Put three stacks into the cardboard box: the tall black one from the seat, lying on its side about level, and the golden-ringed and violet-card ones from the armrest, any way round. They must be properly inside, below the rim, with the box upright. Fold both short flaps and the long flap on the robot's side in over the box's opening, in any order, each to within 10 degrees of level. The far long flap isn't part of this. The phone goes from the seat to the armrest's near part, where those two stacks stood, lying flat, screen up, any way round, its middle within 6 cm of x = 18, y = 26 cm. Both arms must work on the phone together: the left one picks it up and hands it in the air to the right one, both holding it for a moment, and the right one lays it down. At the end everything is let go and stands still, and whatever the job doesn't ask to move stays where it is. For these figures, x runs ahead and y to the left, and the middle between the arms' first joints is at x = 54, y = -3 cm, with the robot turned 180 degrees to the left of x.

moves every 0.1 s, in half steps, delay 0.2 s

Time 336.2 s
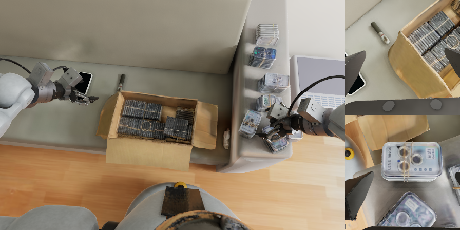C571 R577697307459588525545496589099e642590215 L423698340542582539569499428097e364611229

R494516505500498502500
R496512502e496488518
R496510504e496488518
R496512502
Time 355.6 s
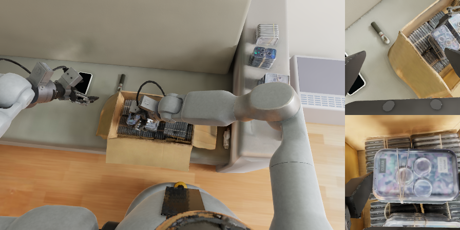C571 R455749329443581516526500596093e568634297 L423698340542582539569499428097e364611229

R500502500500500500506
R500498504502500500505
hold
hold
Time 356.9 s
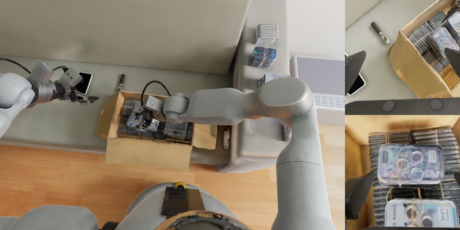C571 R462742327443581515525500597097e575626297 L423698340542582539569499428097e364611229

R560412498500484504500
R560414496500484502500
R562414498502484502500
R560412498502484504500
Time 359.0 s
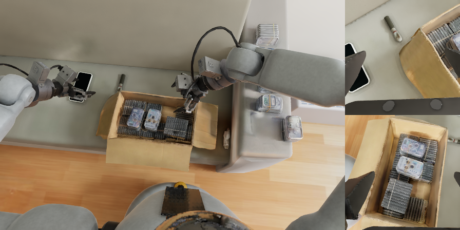C571 R498689326435576496492499600097e609588280 L413711351539581545580494440097e365621235

L388654551492460505500e528574562
L391648539491464509500e534568563
L404626529493470513500e536556561
L414598524495476515500e533542553
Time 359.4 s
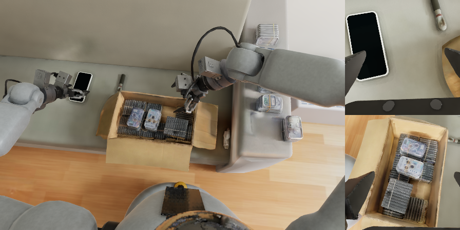C571 R498690326435576495492499600097e609588280 L393742362526584549593492465097e370636246

L435570518495484513500e528532541
L457538514499490508500e519518526
L477512508500496504500e507506509
L490502503
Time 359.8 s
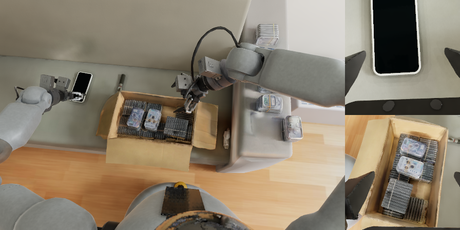C571 R498690326435576495492499600097e609588280 L380761366512587548598498479097e376645255

hold
hold
hold
hold
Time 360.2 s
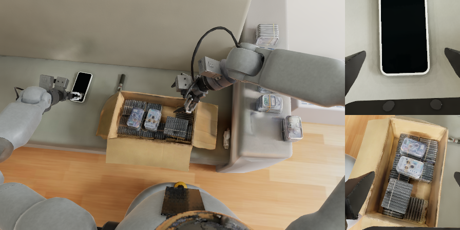C571 R498690326435576495492499600097e609588280 L378762366510587548598499480097e377646257

L501510508
L503520512
L502524516
L497526514
L495520511
L497520510
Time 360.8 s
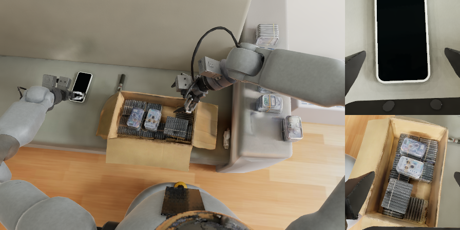C571 R498690326435576495492499600097e609588280 L379766369511587548598499480097e379649260

L497522514
L499514510
L495510507
L495510507
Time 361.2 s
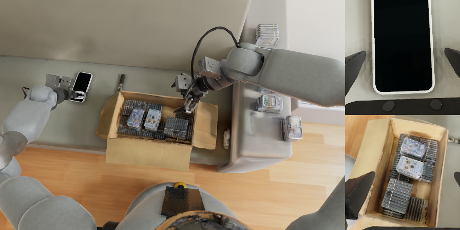C571 R498690326435576495492499600097e609588280 L380770371511587548598499480097e383652263

L501514506
L501510506
L497508506
L497506506
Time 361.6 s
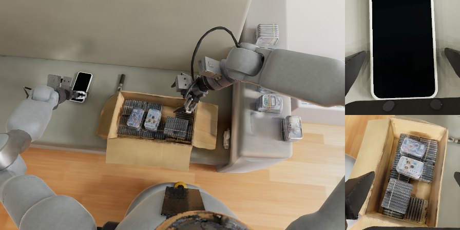C571 R498690326435576495492499600097e609588280 L380772372511587548598499480097e385654265

L498504504500500500460
L498500502500500500460
L498500500500500500460
L500502498500500500460
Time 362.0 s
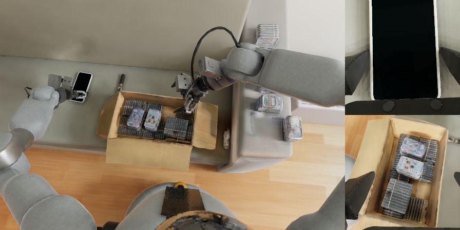C571 R498690326435576495492499600097e609588280 L379773373511587548598499480083e386655266

L500502498500500500460
L500500500500500500460
L500488500
L500476500
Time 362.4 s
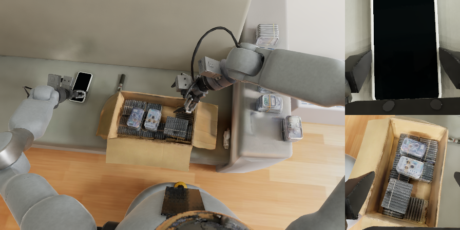C571 R498690326435576495492499600097e609588280 L379773374511587548598499480079e386655266

L500470500
L502466504
L506466503
L504468504
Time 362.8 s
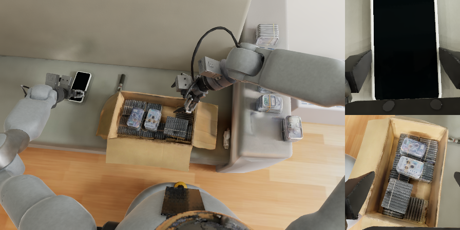C571 R498690326435576495492499600097e609588280 L379770373510587548598499480079e384652264

L504480504
L504490504
L502496502
hold
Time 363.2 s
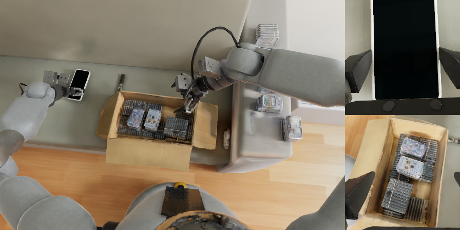C571 R498690326435576495492499600097e609588280 L379765373511587548598499480079e382650263

L498496502
L498496502
hold
hold
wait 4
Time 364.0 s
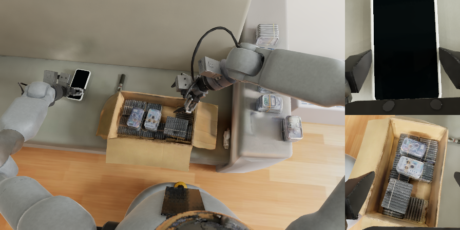C571 R498690326435576495492499600097e609588280 L379765373511587548598499480079e381650263

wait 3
L512496503500502500490e498498498
L543482510502512498490e496492500
L588462518503524494490e494484505
L632442517503534490490e493478507
L668424512501544490490e493472507
L689410498503550490490e491466509
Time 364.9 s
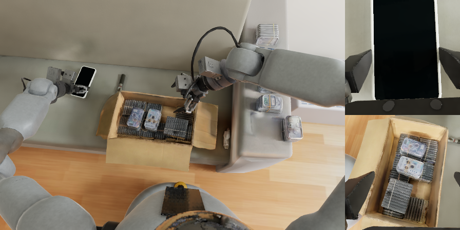C571 R498690326435576495492499600097e609588280 L390759375518586548595497470079e381647263

L701398479503556490490e489462507
L700392451501560494490e488460505
L696388427504562496490e488458501
L684388404504564498490e488458499
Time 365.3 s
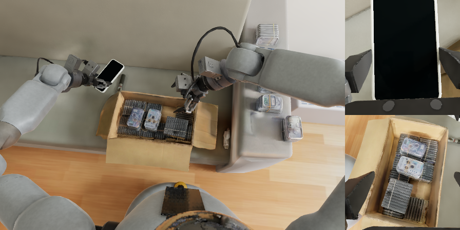C571 R498690326435576495492499600097e609588280 L426741373538584538578493438079e378640265

L664396384502562500490e488460497
L641404376502558502490e489462495
L614418370503554506490e489466493
L590432373505548508490e489470491
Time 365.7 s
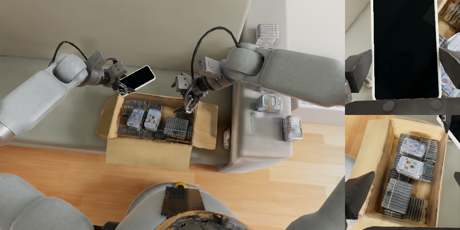C571 R498690326435576495492499600097e609588280 L459719354551584520545494411079e376632264

L569444383505540508490e491474491
L549458399503534506490e493478493
L535470422500526504490e495484494
L520484454500514504490e498492498
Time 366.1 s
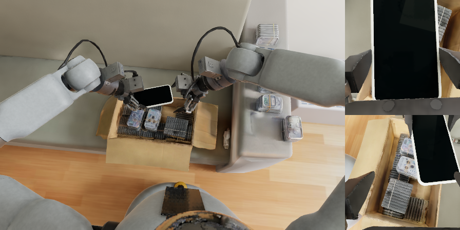C571 R498690326435576495492499600097e609588280 L475705331551586507516498401079e374626263

L508496479500506502490e500498500
L501502492
L500502496
L502502496
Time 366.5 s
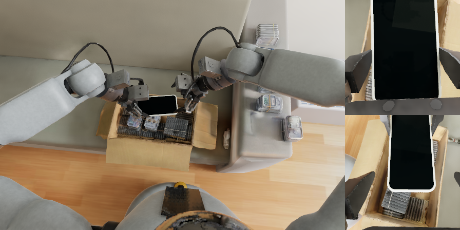C571 R498690325435576495492499600097e609588280 L478702323549587503507499400079e373624262

L502502496
L502502496
L502502498
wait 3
R484522498
R469540495
R469542493
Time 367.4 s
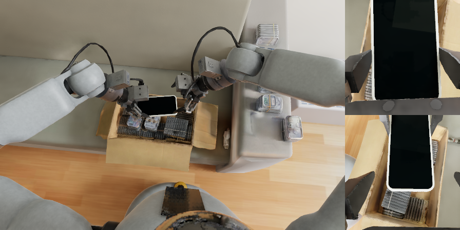C571 R497690326436576496492499600097e608588280 L478702323549587503507499400079e373624262

R476532496
R478524502
R484516500
R488510501
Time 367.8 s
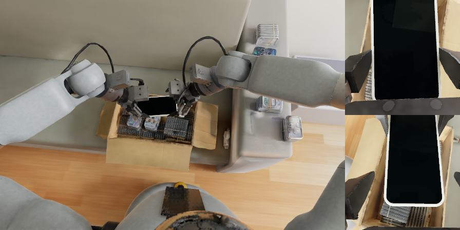C571 R492698324436576495492500600097e604592284 L478702323549587503507499400079e373624262

R488510503
R490506503
R492506503
R490506503
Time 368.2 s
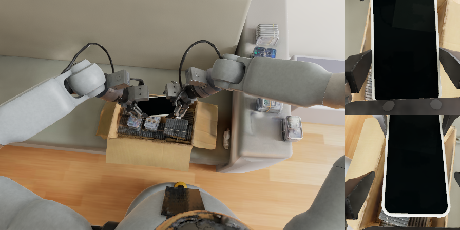C571 R490701324436577495492500600097e602594286 L478702323549587503507499400079e373624262

R492504501
R492504501
R490506503
R490506501
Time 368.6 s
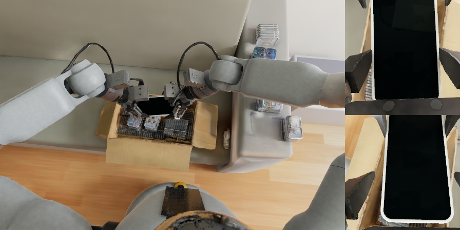C571 R489702324436577495492500600097e601595287 L478702323549587503507499400079e373624262

R490506503
R494502503500500502460
R496498502500500502460
R498498504500500502460
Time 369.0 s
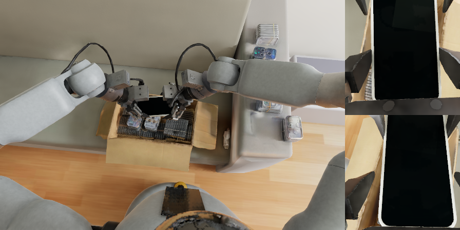C571 R487704324436576495492500600092e600596288 L478702323549587503507499400079e373624262

R498498502500500502460
R498498500500500500460
R498496500500500500460
R498496502
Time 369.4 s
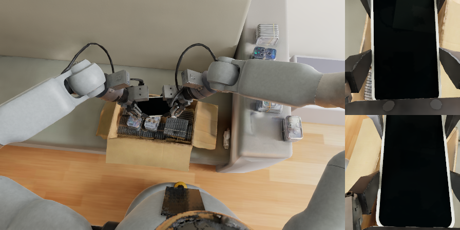C571 R487704324435576495492500600079e600596288 L478702322549587502507499400079e373624262

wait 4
L500500500500500500521
L500500500500500500521
L500500500500500500518
L500502498500500500506
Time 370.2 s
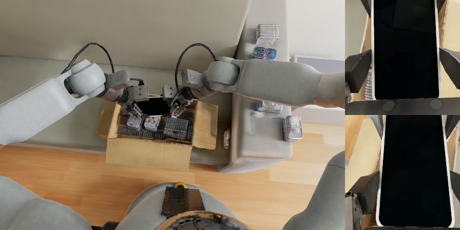C571 R487704324435576495492500600079e600596288 L478702323549587503507499400086e373624262

hold
L500500496
L499500494
L500502496
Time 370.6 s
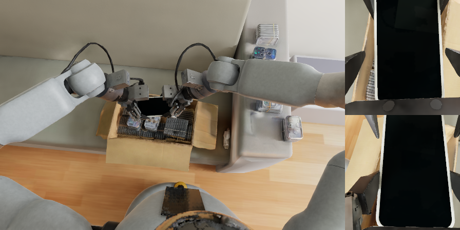C571 R487704324435576495492500600079e600596288 L478702323549587503507500400098e373624262

L494492497
L487482495
L485476495
L485476495
L483476496
L483476496
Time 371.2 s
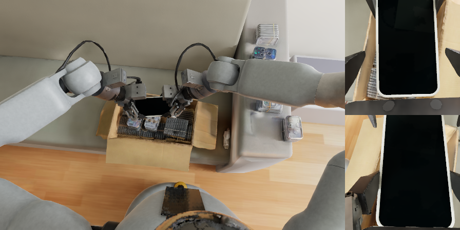C571 R487704324435576495492500600079e600596288 L476699323550587503507500400098e372623260

L490484497e495478494
L484488498498500502460e495478492
L476490498498500502460
L472486499498500500460
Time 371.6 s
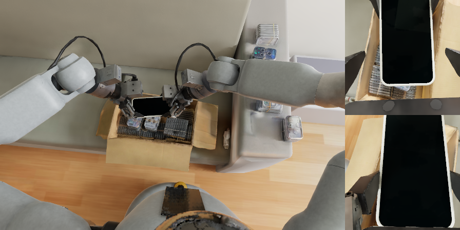C571 R487704324435576495492500600079e600596288 L473694323550587503507500400094e371620258

L472488501500500500460
L472488503500500500460
L474486501498500500460
L472484503498498500471
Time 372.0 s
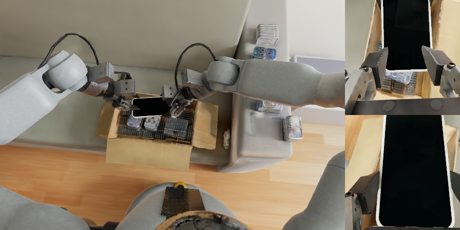C571 R487704324435576495492500600079e600596288 L469691323549587503506500400038e370618255

L472486503500498500485
L480492502
L492496501
Le500490502
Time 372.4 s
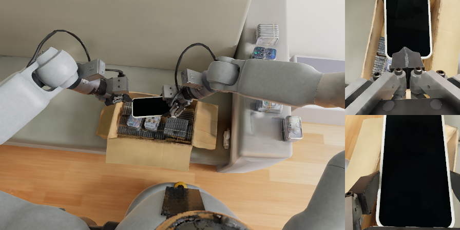C571 R487704324435576495492500600079e600596288 L464689323550587503507500400000e369617252

hold
L498504498
L498504498
L498502498
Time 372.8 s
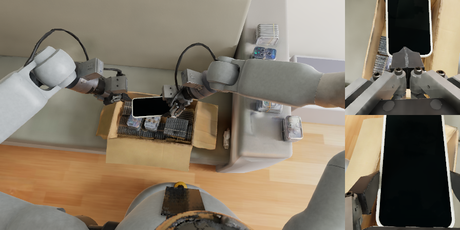C571 R487704324435576495492500600079e601596287 L463688323550587503507500400000e369616252

L498502496
L500502496
L500502496
L500502496
L498502496
L498502496
L500502498
R529504489502510500490
R556506479502522498490 L498502498
R573512467498526496490 L498502496
R569510461498524496490 L500502496
R569510463500526496490 L500502498
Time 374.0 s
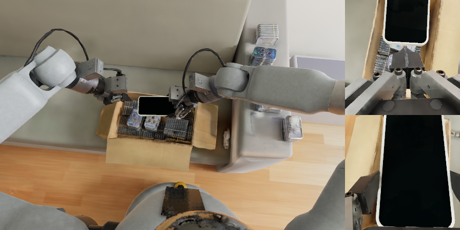C571 R494704323436576503503498600079e608595283 L463688324550587503507500400000e369616252

R567510461500526498490
R566510459498524498490 L498502496
R567510461498526498490 L498502496
R567508465498526498490 L500502498
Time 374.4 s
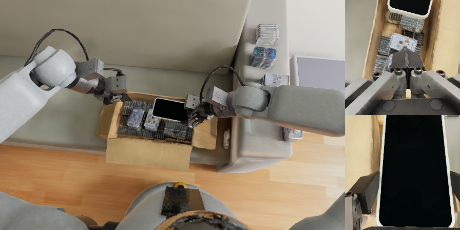C571 R508705318439577516522497598079e621595271 L463688324550587503507500400000e369616252

R567510461498524496490
R567510465500526496490 L498502496
R565508464500526498490 L498502496
R565510462498524498490 L500502498
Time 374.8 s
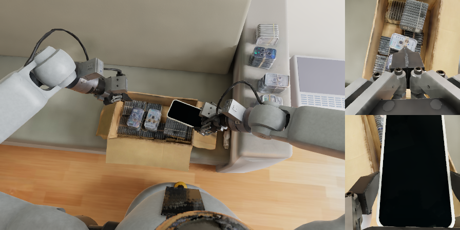C571 R523706313445578528540496591079e631597257 L463688324550587503507500400000e369616252

R565510464498524498490 L500502498
R565510468500526498490 L498502496
R565508466500526498490 L498502496
R565508464500526498490 L500502498
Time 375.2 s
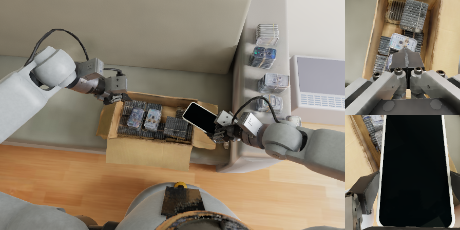C571 R537708308452579539557494582079e639600241 L463688324550587503507500400000e369616252

R563508466500526498490 L500502498
R563510468498526498490 L498502496
R563510468498526498490e506538391 L498502496
R563508470500526498490 L500502498
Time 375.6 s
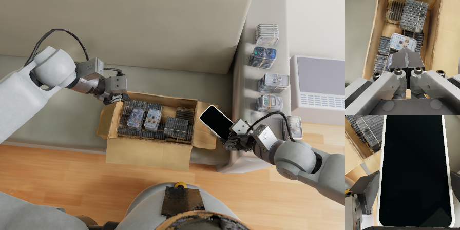C571 R551709303462579548572492569079e644606220 L463688324550587503507500400000e369616252

R561508468500526498490
R563508468500528498490 L498502496
R561508470500526498490 L498502496
R563508468500522500490 L500502498
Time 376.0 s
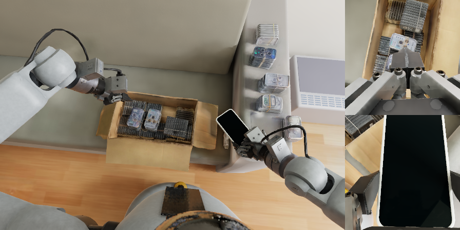C571 R565711297474580555583490554079e643615197 L463688324550587503507500400000e369616252

R563506470500518500490 L498502498
R560508472500518498490e474482438 L498502496
R542506480500512498490e492468475 L498502498
R517510488 L500502498
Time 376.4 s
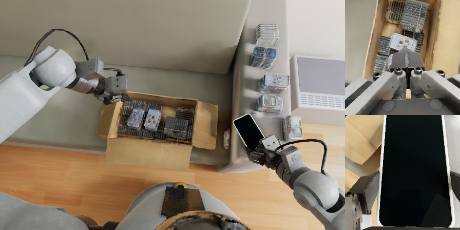C571 R578712292483579559591489541079e636621176 L463688324550587503507500400000e369616252

R503512494 L500502496
R500512496 L498502496
R497512494e510482519 L498502498
R497508494498500500514e510482517
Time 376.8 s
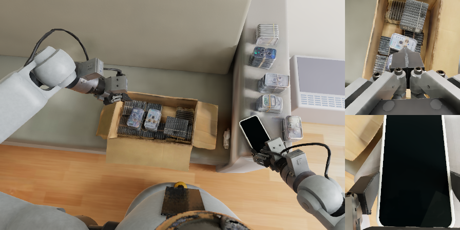C571 R582713291486579560592489537079e636617175 L463688324550587503507500400000e369616252

R497504494498498500513 L500502496
R500502496498500500511 L498502496
R499506494 L498502498
R499506494
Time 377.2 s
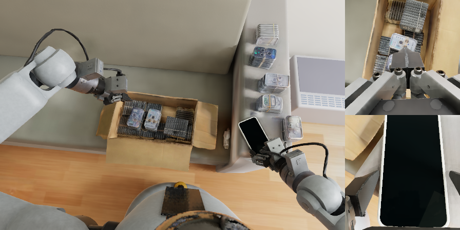C571 R582713291485579560592489537089e637615177 L463688324550587503507500400000e369616252

R499506492 L500502496
R499506492 L498502496
R499490488 L498502498
R500474484 L498502498
R500464484 L500502496
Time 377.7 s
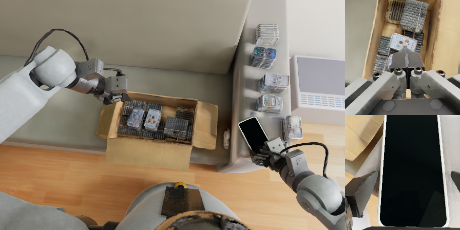C571 R582713291486579559592489537091e637615176 L463688324550587503507500400000e369616252

R502462484e483476468 L500502496
R501478488e492476485 L500502498
R499496492 L498502498
R497506492 L498502496
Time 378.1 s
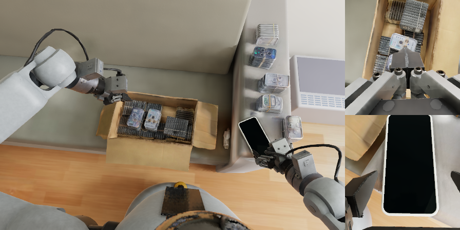C571 R583706289486579559592489537091e633614169 L463688324550587503507500400000e369616252

R497506492 L498502496
R497506492 L500502498
R497506492
R497504492 L498502496
R497504494 L498502496
R500502496 L500502498
R500504496 L500502498
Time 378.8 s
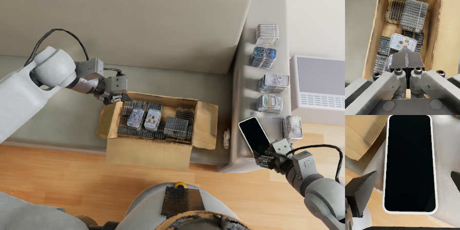C571 R583705288486579559592489537091e633613169 L463688324550587503507500400000e369616252

R500504496 L498502496
R500502496 L498502496
R500502498 L500502498
L500502498
R500504498 L498502496
R500504498 L498502496
R500502496 L500502498
R500502496 L500502498
L498502496
L498502496
L500502498
L494506501e500500498
L476514504500496502500e497498488
L453526513502490502500e491494473
L432538521504484500500e488494457
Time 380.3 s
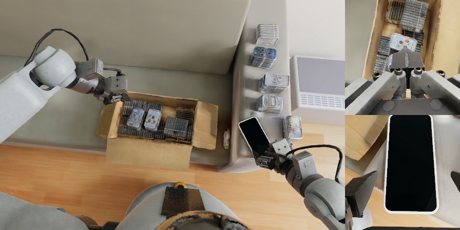C571 R582705288486579559592489537091e633613169 L462688324550587504507500400000e368616251

L412548521506480499500e487496447
L395558518506476499500e486498435
L385566511508474497500e487500429
L376574502508470495500e490506421
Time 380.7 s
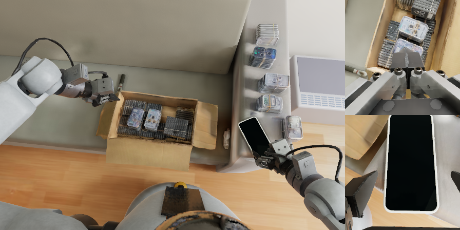C571 R582705288486580559592489537091e633613169 L448696328549586513519504402000e366615242

L372584486507466493500e494512414
L379590472507466491500e498520412
L391592458507466487500e503534409
L407594451509464485500e509540411
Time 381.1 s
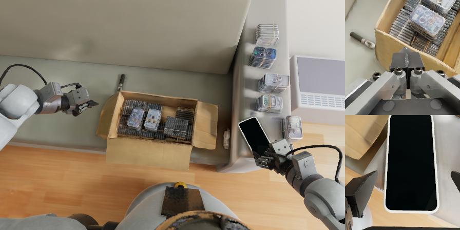C571 R582706288486580559592489537091e633613169 L424711328548582530540510409000e364617225

L426600439509464485500e516544414
L449600431508466483500e520548420
L473596428508468481500e525552429
L493592430506470479500e528554437
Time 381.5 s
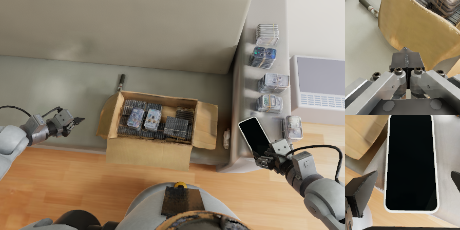C571 R582706288486580559592489537091e633613169 L407730318547574548562511423000e367625207

L512584435506474479500e529554447
L522574442506476481500e530550455
L529562449504480483500e527544463
L532548459503484488500e523536472
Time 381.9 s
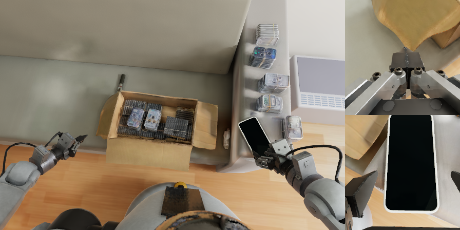C571 R582706288486580559592489537091e633613169 L407747306545564563578506438000e372636195

L525536471501488490500e518528480
L518520482501494494500e511516491
L505510493e504506498
L502504498
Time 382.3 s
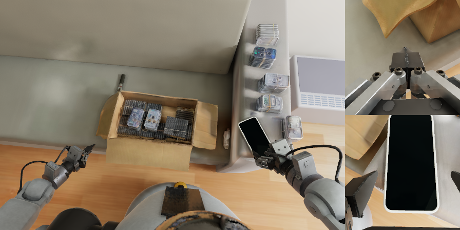C571 R582706288486580559592489537091e633613169 L412755298544558569585500447000e376643189

hold
L500502496
L500502496
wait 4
R491500507500500500460 L502508498
R479500512500500500460 L504512500
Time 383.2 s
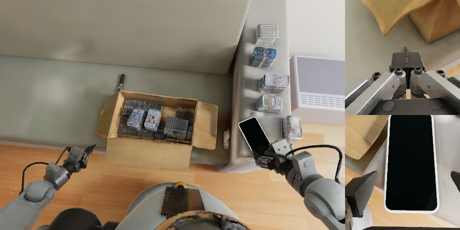C571 R582706288486580559592489537091e633613170 L413756298543558569585500447000e377643189

R471498515500500502460 L504514502
R471498515498500502460e525492554 L503512506
R471498517498500502460e526490560 L502514504
R472498519500498500462 L504514502e517526490
